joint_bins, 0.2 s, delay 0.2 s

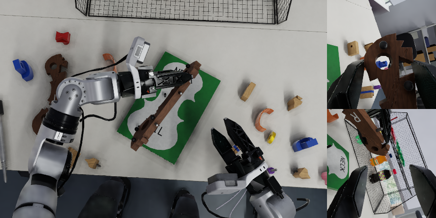R joints -2 -29 -14 -22 -16 -33 38, 277 -116 181, 71 71 1, 25 -26 93, 49. L joints -54 25 -6 26 -97 61 1, 371 -24 159, 40 -90 -16, -30 -30 90, 51. Camera 144 -33 823, 22 5 -97, 21 -98 0

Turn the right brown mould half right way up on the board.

114 130 134 135 104 109 117 151 127 118 151 146 139 146 106 123
